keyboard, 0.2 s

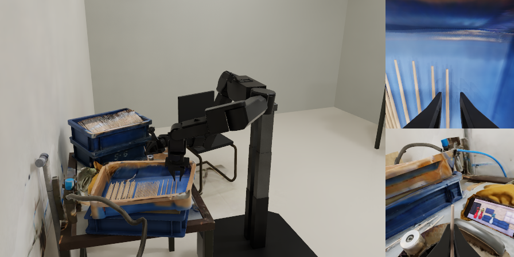R -239 794 1811, -51 10 -85, -81 25 52, 3. L -67 779 1497, -1 99 12, 100 2 -2, 20. Base. Camera 942, 0 34 94, 100 0 0

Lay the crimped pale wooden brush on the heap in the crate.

R> x3
